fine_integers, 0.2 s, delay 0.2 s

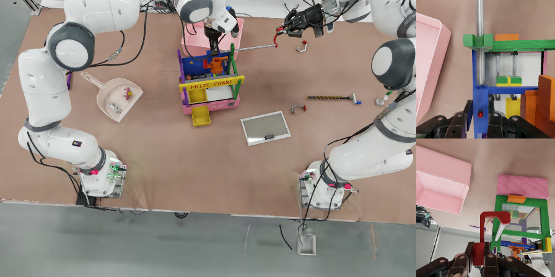R 591 -275 303, -11 86 -50, -97 -21 -15, 14. L 496 19 259, 2 -2 -100, -98 -22 -1, 20. Camera -207 10 1090, 32 1 -95, 5 -100 1
59078,-27510,30296,-17949,13272,8868,1434,49628,1917,25943,24460,-19606,403,2022

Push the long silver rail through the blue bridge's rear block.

58364,-24925,30424,-17906,13230,8974,0,49646,1911,25936,24463,-19597,398,0
